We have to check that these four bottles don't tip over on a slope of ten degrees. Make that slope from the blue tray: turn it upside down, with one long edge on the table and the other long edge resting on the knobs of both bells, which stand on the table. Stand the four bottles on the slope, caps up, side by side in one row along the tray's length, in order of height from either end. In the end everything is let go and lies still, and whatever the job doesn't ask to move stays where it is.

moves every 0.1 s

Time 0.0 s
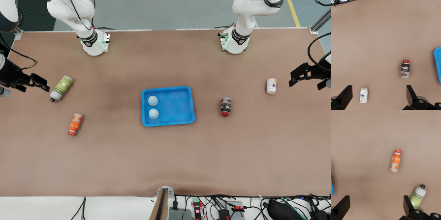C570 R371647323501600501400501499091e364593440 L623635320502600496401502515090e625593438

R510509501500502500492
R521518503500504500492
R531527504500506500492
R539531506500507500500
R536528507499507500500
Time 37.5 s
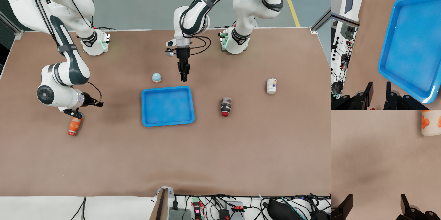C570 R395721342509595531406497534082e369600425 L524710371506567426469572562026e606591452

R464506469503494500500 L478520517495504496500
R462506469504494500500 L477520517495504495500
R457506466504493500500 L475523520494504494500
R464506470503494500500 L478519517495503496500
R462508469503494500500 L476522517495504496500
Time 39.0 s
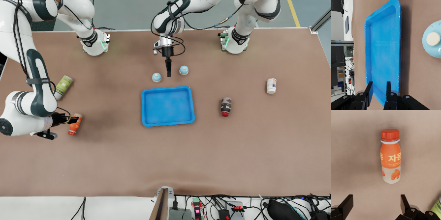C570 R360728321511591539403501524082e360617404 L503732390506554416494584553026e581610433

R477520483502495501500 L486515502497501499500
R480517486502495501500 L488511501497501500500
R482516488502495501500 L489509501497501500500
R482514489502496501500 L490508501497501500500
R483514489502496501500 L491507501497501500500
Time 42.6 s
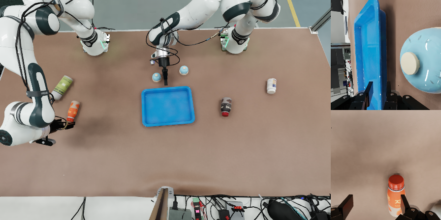C570 R352736316509590542402500519082e357628396 L498748383508549413496587549026e570625426

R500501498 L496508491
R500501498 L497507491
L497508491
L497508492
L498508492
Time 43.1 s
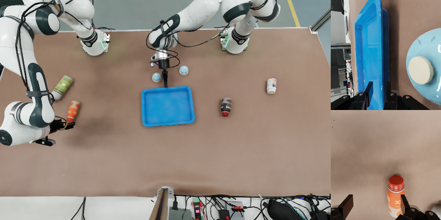C570 R352736315509590542402501519082e357628396 L498749379508548413496588548026e570626426

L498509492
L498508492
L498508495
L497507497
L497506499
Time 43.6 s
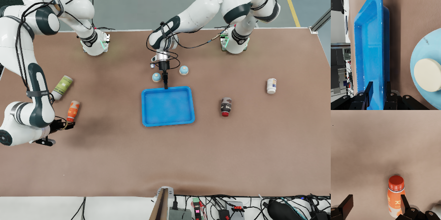C570 R352736315509590542402501519082e357628396 L498750377508548413495588548026e570626425

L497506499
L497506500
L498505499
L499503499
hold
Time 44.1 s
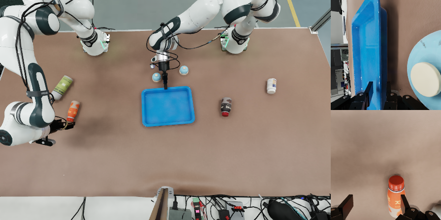C570 R352736315509590542402501519082e357628396 L497751377507550414495587550026e570627424

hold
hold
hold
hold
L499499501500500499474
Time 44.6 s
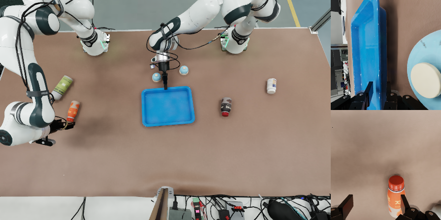C570 R352736315509590542402501519082e357628396 L497751377507550414496586550025e570627424

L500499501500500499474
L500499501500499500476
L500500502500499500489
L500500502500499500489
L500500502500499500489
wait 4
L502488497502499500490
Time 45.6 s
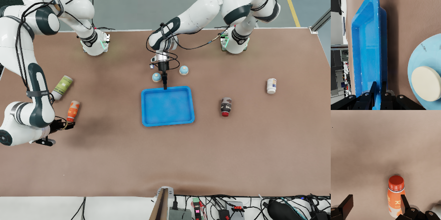C570 R352736315508590542402501519082e357628396 L497751377508550414496587550012e571626424

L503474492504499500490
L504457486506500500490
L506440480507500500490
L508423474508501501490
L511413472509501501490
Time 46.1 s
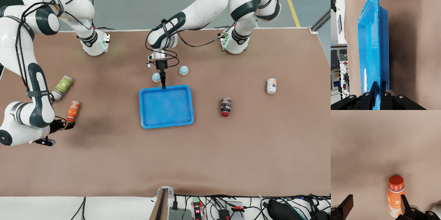C570 R352736315508590542402500519082e357628396 L495738372509558419494581558011e577620424

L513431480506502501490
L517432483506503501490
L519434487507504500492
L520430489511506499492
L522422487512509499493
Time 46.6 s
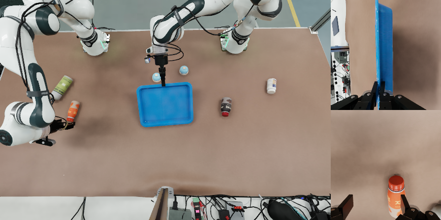C570 R352736315508590542402500519082e357628396 L495716366506570428496572569007e591606429

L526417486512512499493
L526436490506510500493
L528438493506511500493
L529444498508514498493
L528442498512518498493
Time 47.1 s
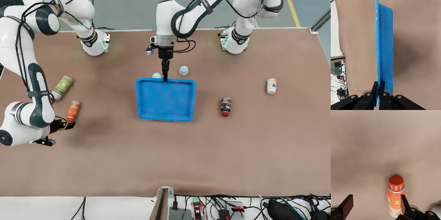C570 R352736315508590542402500519082e357628396 L499695363496583444509556582007e603595441

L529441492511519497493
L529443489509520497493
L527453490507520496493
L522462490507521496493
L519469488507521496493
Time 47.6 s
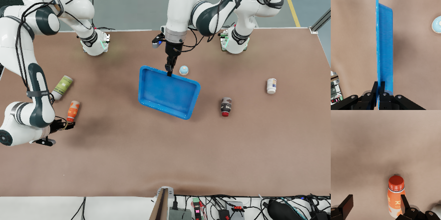C570 R352736315508590542402500519082e357628396 L504681362487592463536539585007e609591451

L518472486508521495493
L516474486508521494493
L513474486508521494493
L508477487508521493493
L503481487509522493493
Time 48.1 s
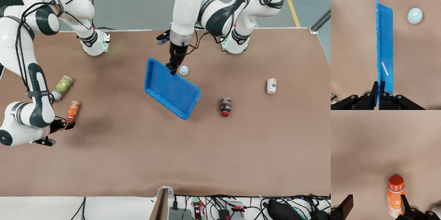C570 R352736315508590542402500519082e357628396 L509675361488597479563524573007e609591449

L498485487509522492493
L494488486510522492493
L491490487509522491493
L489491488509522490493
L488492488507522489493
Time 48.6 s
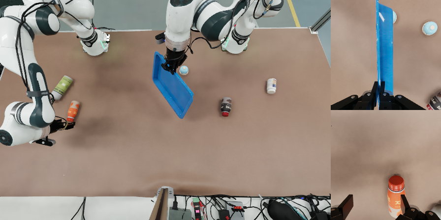C570 R352736315508590542402500519082e357628396 L508673360496600495585506552007e606596437

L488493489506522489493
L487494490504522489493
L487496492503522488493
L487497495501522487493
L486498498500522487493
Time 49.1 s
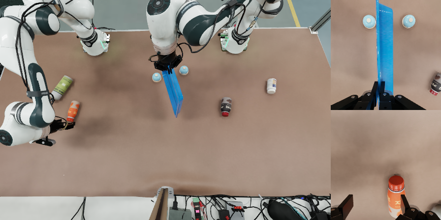C570 R352736315508590542402500519082e357628396 L504673362511599502596488524007e597605425

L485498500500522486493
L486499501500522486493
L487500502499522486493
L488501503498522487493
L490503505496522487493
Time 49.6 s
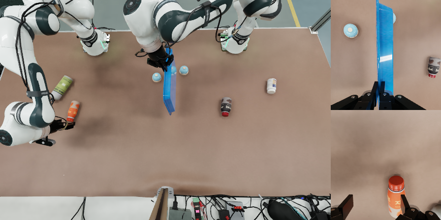C570 R352736315508591542402500519082e357628396 L499676367528596499596472493007e585615422

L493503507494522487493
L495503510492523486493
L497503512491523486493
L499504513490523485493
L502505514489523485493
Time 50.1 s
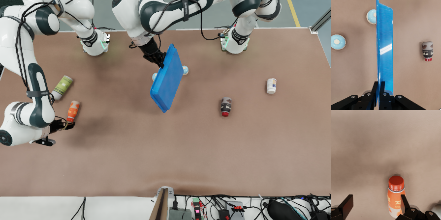C570 R352736315508591542402500519082e357628396 L494681375540591485584458466007e578617426

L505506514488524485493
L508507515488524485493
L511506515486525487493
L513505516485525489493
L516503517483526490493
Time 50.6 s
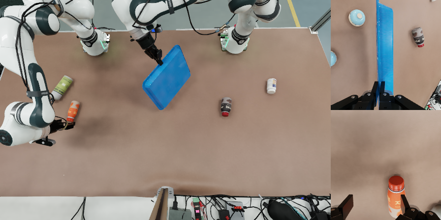C570 R352736315508591542402500519082e357628396 L493690385546582466563443448007e576615430

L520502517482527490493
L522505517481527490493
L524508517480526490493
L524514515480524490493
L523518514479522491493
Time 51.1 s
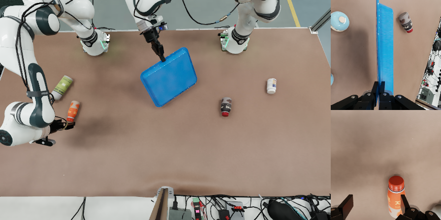C570 R352736315508591542402500519082e357628396 L496699396542570441537428441007e579609437

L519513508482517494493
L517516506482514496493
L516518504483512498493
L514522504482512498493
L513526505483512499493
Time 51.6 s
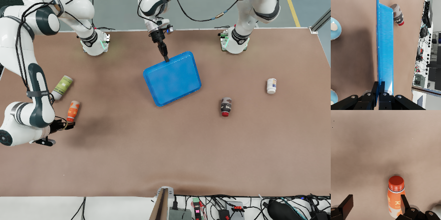C570 R352736315508591542402500519082e357628396 L502710403536556425520417447007e578609440

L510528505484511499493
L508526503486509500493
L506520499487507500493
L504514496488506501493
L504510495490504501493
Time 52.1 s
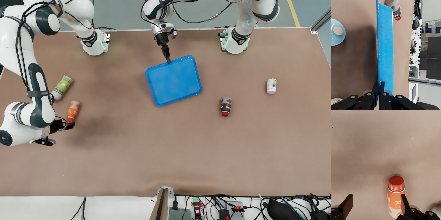C570 R352736315508591542402500519082e357628396 L504721408529546416513411455007e573612441

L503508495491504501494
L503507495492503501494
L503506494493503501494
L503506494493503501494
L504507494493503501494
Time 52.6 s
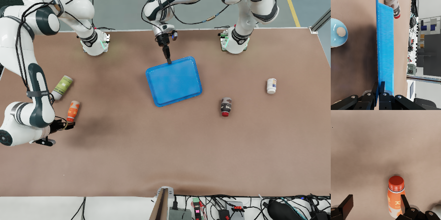C570 R352736315508591542402500519082e357628396 L505724409527542414510409459007e570615441

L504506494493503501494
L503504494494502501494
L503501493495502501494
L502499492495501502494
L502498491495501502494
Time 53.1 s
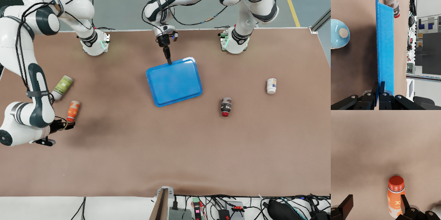C570 R352736315508591542402500519082e357628396 L505726410527541413509409460007e569616442

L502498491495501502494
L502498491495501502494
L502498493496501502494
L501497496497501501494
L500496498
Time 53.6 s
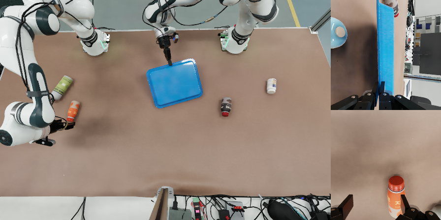C570 R352736315508591542402500519082e357628396 L506727408526538411509408463007e568616442

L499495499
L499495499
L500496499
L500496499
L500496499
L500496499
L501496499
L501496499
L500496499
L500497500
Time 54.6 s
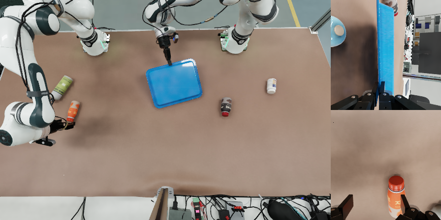C570 R352736315508590542402500519082e357628396 L505726408525537411510407464007e568616442

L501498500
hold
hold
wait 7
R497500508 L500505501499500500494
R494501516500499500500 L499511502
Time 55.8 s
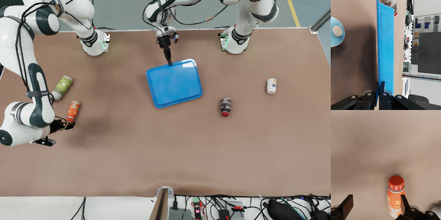C570 R352736315508590542402500519082e357628396 L506726408525537410509407464007e568616442

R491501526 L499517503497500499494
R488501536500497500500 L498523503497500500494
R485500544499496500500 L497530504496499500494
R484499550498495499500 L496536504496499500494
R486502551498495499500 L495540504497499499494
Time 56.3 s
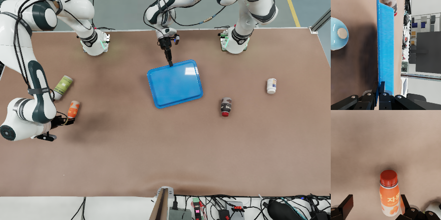C570 R348739324507590544402499517082e356623399 L507730408524533409508406468007e566619444

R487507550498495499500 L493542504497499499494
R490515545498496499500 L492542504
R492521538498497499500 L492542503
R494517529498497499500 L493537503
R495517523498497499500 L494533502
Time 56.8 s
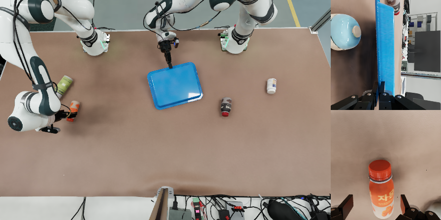C570 R346746335506589544401500515082e355618403 L506737409524530408507404471007e561625444

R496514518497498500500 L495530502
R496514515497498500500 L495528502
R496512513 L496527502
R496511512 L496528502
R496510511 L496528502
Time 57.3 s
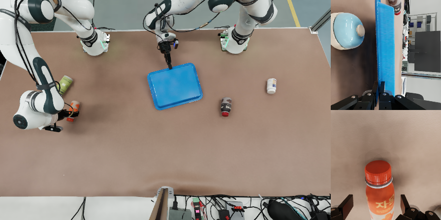C570 R346751337506590543401500515082e355618403 L506739409524529408507404472006e560627444

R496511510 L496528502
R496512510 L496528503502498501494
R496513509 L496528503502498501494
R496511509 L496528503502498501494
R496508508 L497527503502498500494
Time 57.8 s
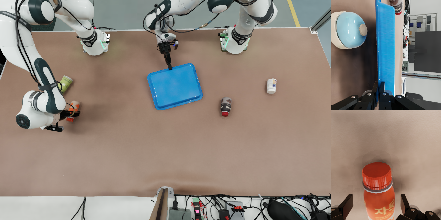C570 R346754338506590543401500515082e355619403 L506740409524529407508404472006e559628444

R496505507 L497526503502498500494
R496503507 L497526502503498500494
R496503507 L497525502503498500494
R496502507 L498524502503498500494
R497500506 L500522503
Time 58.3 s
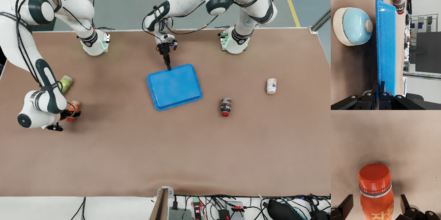C570 R345756339506590542401500513082e355619402 L504743409525530408509405471007e558630444

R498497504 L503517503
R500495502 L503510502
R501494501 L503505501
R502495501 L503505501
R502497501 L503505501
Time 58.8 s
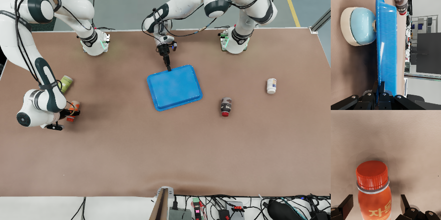C570 R345755340506591542401500513082e355618403 L504745409526530408509404472006e556633443

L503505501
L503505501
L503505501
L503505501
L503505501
